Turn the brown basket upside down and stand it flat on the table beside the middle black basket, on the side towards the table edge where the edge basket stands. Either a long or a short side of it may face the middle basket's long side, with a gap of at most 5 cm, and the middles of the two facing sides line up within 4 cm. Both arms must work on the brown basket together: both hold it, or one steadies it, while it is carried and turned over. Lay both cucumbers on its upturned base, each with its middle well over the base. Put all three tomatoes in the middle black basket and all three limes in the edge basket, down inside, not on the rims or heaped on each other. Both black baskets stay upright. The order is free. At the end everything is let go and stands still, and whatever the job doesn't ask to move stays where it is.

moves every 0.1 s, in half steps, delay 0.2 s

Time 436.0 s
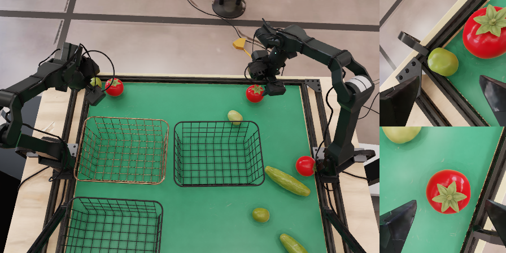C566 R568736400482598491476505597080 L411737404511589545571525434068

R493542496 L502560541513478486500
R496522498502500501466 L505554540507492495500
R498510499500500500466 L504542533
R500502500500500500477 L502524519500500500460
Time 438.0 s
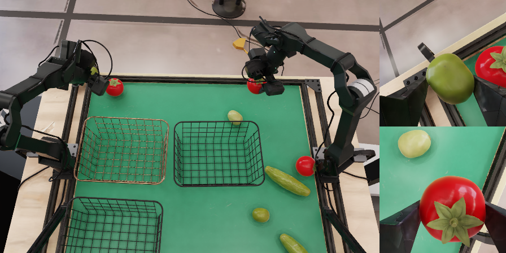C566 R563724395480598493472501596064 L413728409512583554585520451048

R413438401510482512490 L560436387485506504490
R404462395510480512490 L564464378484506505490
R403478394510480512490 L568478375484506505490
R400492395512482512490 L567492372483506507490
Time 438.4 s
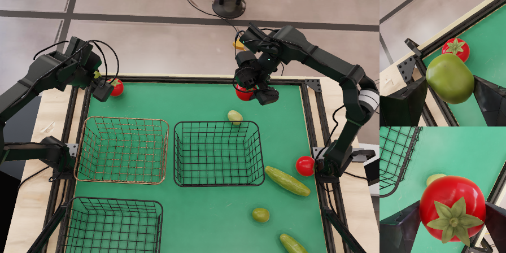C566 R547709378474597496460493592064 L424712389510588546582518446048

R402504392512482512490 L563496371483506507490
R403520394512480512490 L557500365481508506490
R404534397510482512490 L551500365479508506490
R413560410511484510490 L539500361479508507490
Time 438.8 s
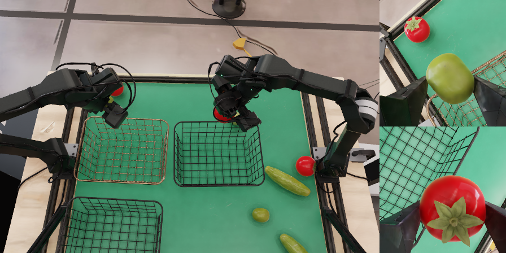C566 R527708356467594501449482584064 L437709363507593536579517441048

R421578421511486510490 L532500358480506508490
R443592443508486506490 L522500355480508508490
R459592460506490505490 L514500353481506506490
R475582479503494504490 L499498352481508506490
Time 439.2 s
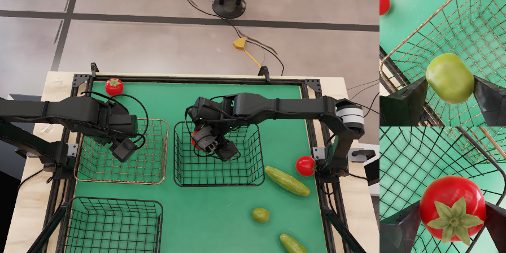C566 R510724337460592503440471575064 L445709331503598521575512435048

R484572488 L490500352480508508490
R492556494 L480502354480508508490
R495546497 L473504355480506508490
R498538499 L471522359483506507490
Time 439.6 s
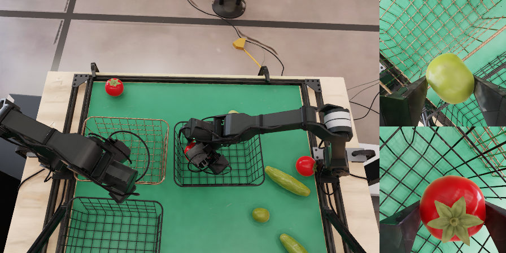C566 R507739335459591504439470573064 L444710302499600509570507429048

R498532499 L474540362484506505490
R500520500502500501514 L478570382486506506490
R499508502501500503514 L480590399486506506490
R498502499499500502512 L487598431488504505490
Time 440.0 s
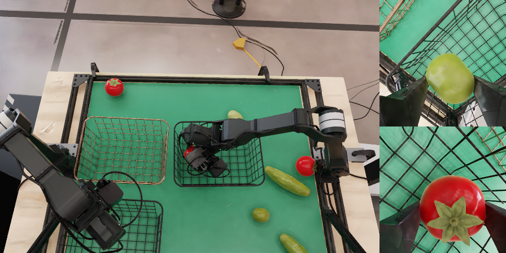C566 R506745335459591504439469573065 L438718275496600499567502426048

L492598454492504503490
L497586474495502502490
L498574486
L499558493
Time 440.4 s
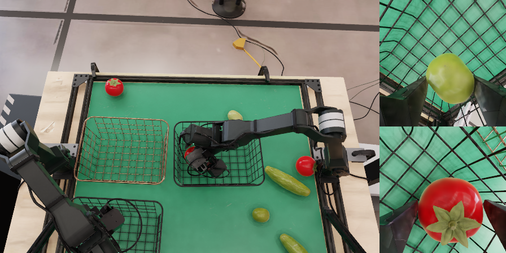C566 R506745335458591504439469573077 L436735265493600493565500424048

L500548496
L500538496
L501534498
L500520500500500500514
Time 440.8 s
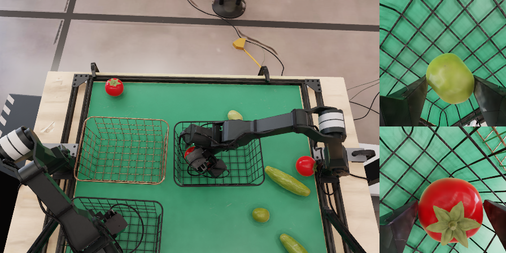C566 R506745335458591504439469573077 L436746264492599493565499424048

L498508499500500500514
L498504499500500500512
hold
hold
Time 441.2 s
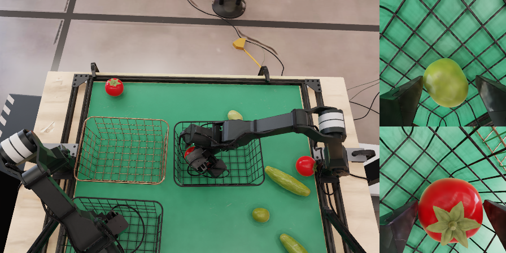C566 R506745334458591504439469573077 L436750264492599493565499424060

hold
hold
hold
hold
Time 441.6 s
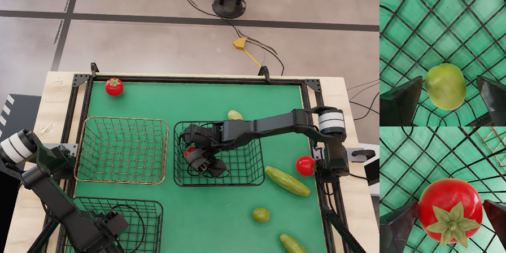C566 R506745334458591504439469573077 L436750264492599493565499424061

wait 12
R506468496 L500472500
R511436492 L499444502
R526404479496508500500 L500408500
R539390466493516501500 L499390502
R562398450487526500500 L502386501
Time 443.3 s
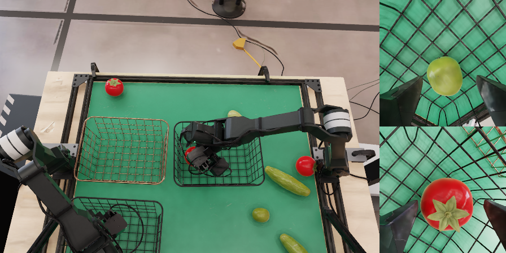C566 R508737333458591503440469574077 L436743264492599493565499424061

R578414440484530501500 L497398505
R592442431482534500495 L498428504
R597460425482536500495 L499452502
R601480421480538499492 L500478500
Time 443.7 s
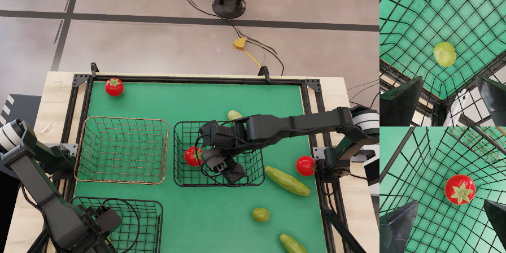C566 R522716321458591503457477587076 L436720264492599493566500425061

R602490419479540501495 L500492500
R605502418479538501500
R605510418480538499500
R601524421480538499500
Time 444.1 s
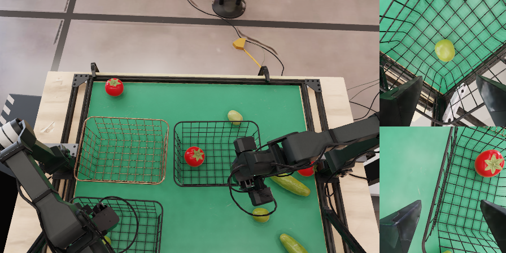C566 R543713305458591503482488598069 L436717264492599493566499425061

R600534420480536499500
R584562432483530498500
R570582443485528499500
R540582468491518500500
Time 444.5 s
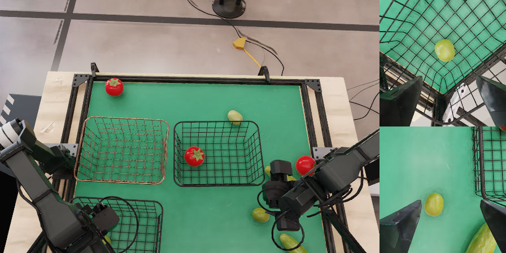C566 R561719291459591503504499600069 L436717264492599493566499425061

R514566485495510502500
R499534497
R500512500
R498500499
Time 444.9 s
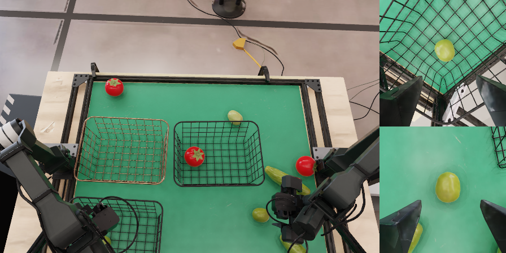C566 R568733286459591503515504599069 L436717264492599493566499425061

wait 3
R488522501
R479546498
R471560499
R469562500
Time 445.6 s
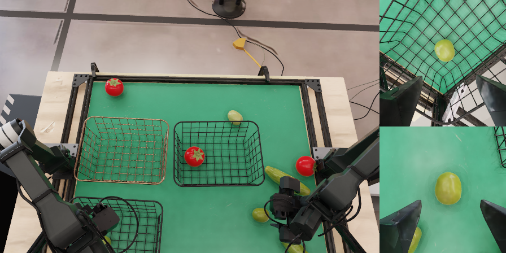C566 R566738286459591503516504599069 L436717264492599493566499425061

R475552501
R480538499
R491522500500500500460
R497510501500500500460
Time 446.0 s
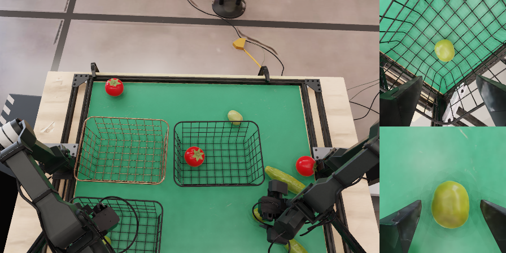C566 R561747286459591503516504599069 L436717264492599493566499425061

R500504500500500500468
R500502500500500500481
R500500500501500498481
R500500500500500500481
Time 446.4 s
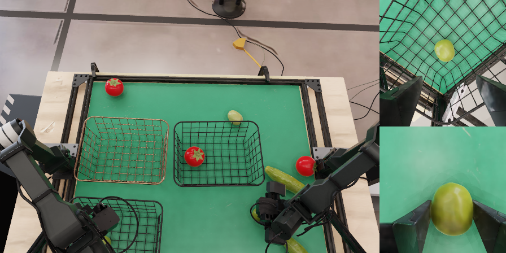C566 R561749286459591502516504599045 L436717264492599493566499425061

hold
hold
hold
hold
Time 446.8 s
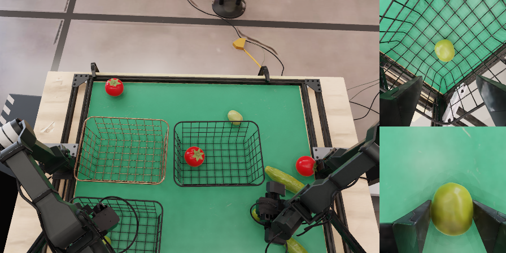C566 R561749286459591502516504599045 L436717264492599493566499425061

R497466501
R497430501
R483396494499504493490
R465378490498510486490
R431390477494512479490
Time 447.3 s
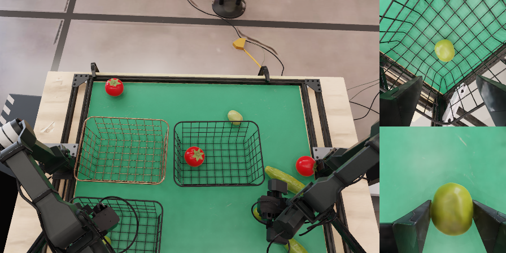C566 R560741286460592503516504599045 L436717264492599493566499425061

R406416469494514477490
R385454461494516475490
R378480458494516475490
R383516458494516477490
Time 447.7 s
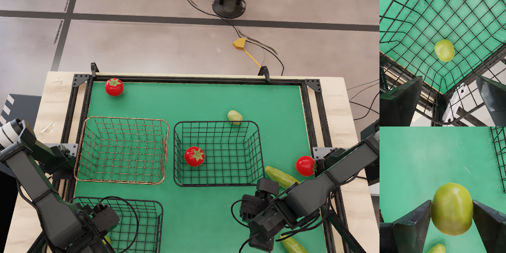C566 R545722281474597503526504597045 L436717264492599493566499425061

R391540462494514477490
R420564472494512479490
R445574480496510485490
R468572489498506490490
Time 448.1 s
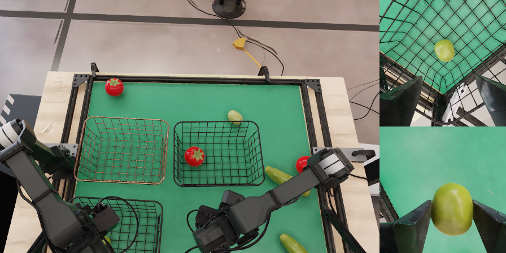C566 R523727273491600502536501593045 L436717264492599493566499425061

R480564490498504495490
R490550493
R493542496
R496532498
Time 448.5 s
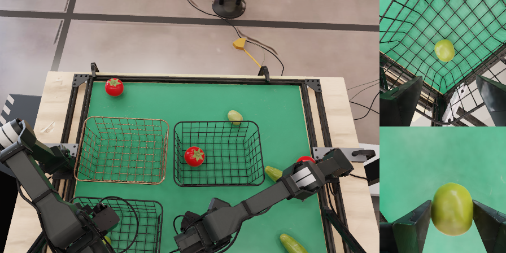C566 R517741271498600501540500592045 L436717264492599493566499425061

R498528499
R500518500500500500514
R500508500500500500514
R498500499500500500512
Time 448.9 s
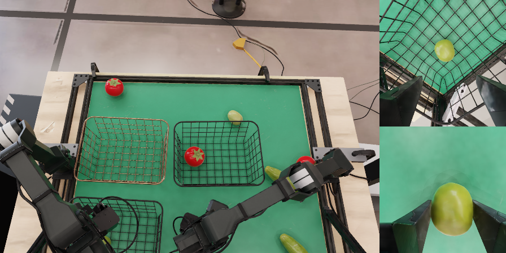C566 R516748270499600501540500592046 L436717264492599493566499425061

R496498498
hold
hold
hold
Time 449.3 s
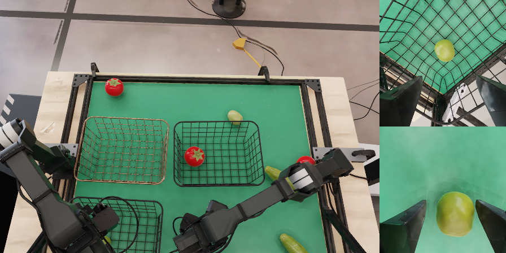C566 R516748270499600501540500592057 L436717264492599493566499425061

hold
R502464501 L537492507501510494500
R505432503 L575486515502522487500
R521396517497494496500 L614486522502540479505
R537382529496490494500 L632492527504550473505
R559392547497484492500 L634496526506556470505
